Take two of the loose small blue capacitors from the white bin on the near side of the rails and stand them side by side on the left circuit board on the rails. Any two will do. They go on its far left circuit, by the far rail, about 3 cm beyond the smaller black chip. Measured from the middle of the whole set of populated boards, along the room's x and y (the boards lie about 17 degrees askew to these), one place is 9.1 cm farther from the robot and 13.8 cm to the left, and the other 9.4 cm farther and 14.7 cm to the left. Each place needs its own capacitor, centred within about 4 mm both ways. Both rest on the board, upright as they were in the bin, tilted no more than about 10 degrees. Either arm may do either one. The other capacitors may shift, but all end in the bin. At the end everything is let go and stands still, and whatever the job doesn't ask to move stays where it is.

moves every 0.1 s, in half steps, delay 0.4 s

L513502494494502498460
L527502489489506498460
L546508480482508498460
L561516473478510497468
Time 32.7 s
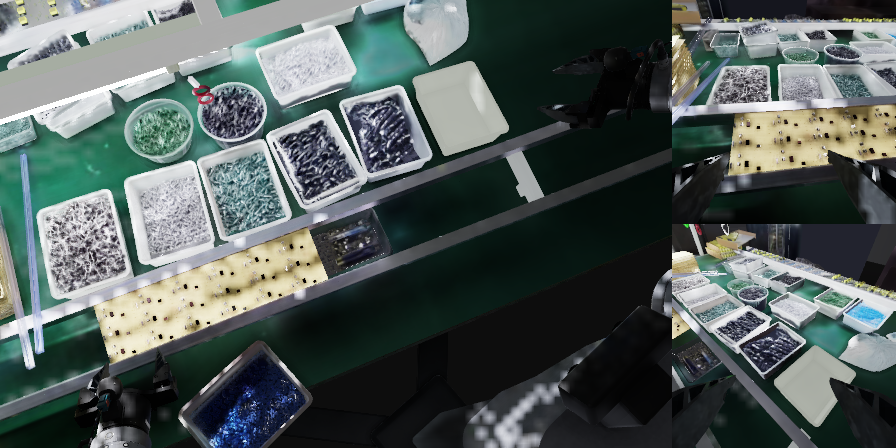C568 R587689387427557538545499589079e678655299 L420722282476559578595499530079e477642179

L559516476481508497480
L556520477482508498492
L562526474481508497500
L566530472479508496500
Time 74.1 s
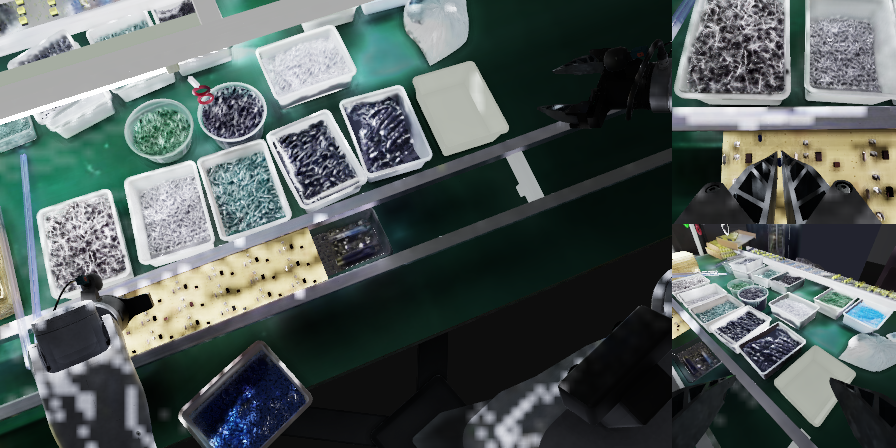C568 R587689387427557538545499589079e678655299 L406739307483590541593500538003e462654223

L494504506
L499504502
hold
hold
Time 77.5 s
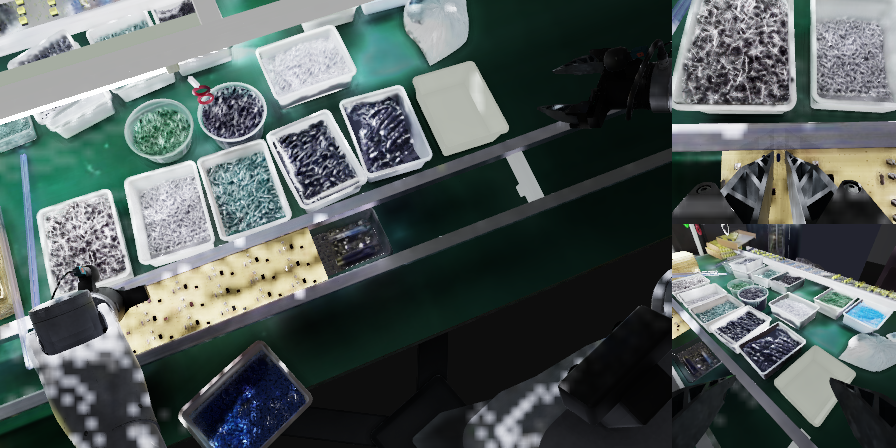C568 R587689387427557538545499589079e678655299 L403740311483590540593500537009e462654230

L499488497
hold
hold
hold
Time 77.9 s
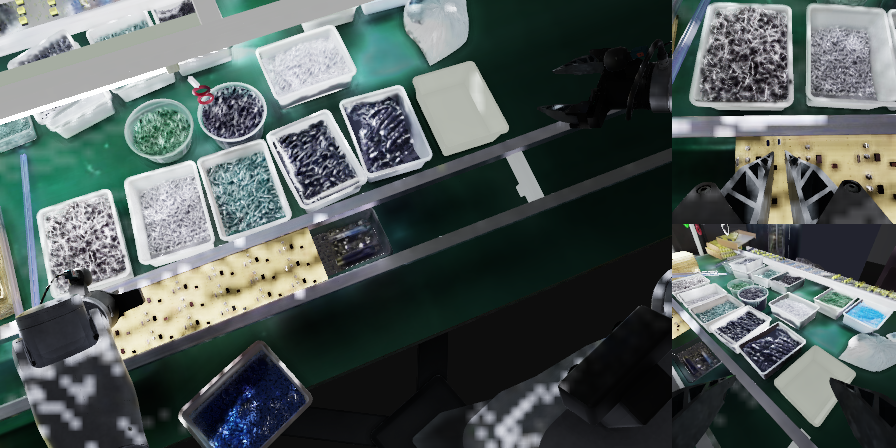C568 R587689387427557538545499589079e678655299 L404732307483590540593501537009e461650224

hold
hold
hold
hold
hold
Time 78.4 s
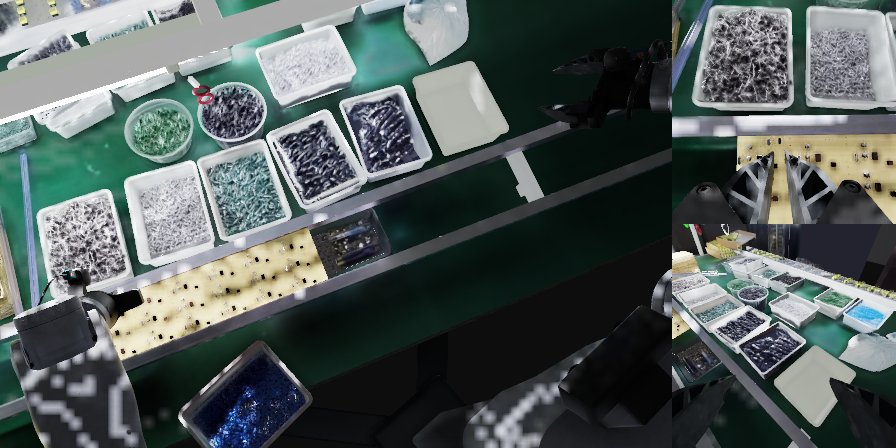C568 R587689387427557538545499589079e678655299 L404731307483590541593501537009e461650223

hold
hold
hold
hold
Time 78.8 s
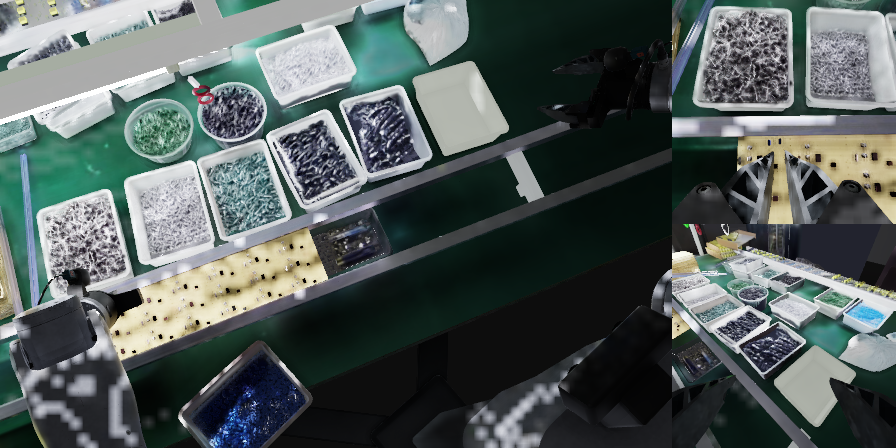C568 R587689387427557538545499589079e678655299 L404731307483590541593501537009e461650223

hold
hold
hold
hold
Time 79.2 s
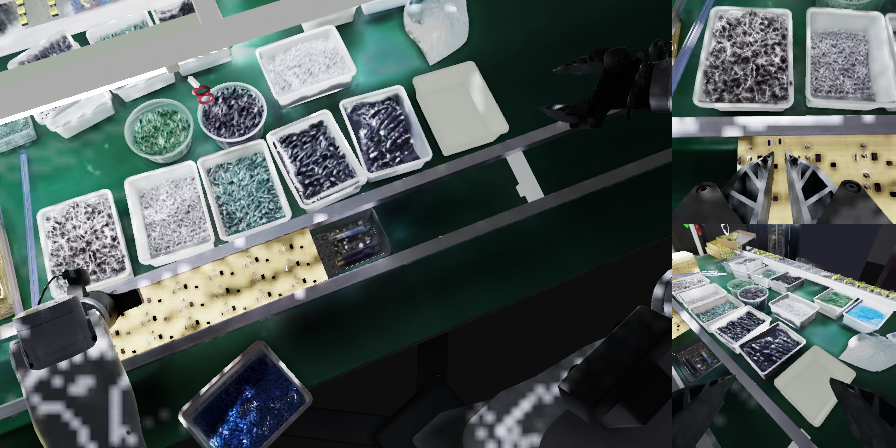C568 R587689387427557538545499589079e678655299 L404731307483590541593501537009e461650223

hold
hold
hold
hold
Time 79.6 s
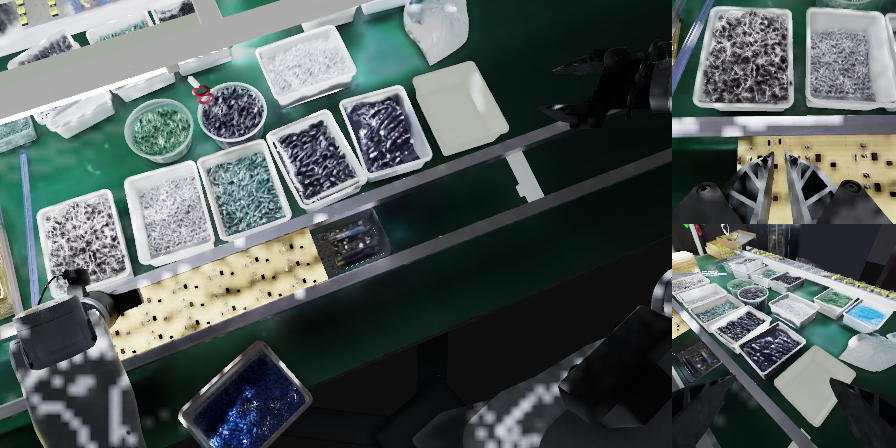C568 R587689387427557538545499589079e678655299 L404731307483590541593501537009e461650223

done
